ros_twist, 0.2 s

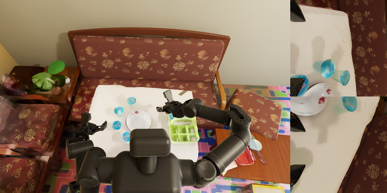R 519 -101 111, 53 36 -77, 54 -84 -2, 69. L 375 328 150, 78 -23 -58, -26 -96 3, 108. Camera -140 2 1232, 55 2 -84, 4 -100 0

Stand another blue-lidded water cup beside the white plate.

right_twist: {linear: {x: -0.028, y: -0.133, z: -0.006}, angular: {x: -0.06, y: 0.08, z: -0.19}}
right_gripper: {position: 0.070}
left_twist: {linear: {x: 0.000, y: 0.000, z: 0.000}, angular: {x: 0.00, y: 0.00, z: 0.00}}
left_gripper: {position: 0.108}
